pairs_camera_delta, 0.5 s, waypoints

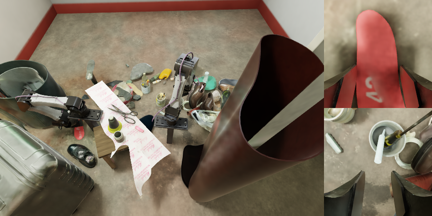R 135 -97 1323, -25 3 97, 91 -34 24, 38. L -687 127 1405, -9 -11 99, 99 -12 8, 63. Camera 1264, 0 -55 -84

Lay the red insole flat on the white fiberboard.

R: position x=+0 y=+0 z=+0 rotation rx=-0.1 ry=-0.2 rz=-0.3 grip=-1 | L: position x=+19 y=-52 z=-67 rotation rx=+0.6 ry=+7.2 rz=+3.5 grip=-41
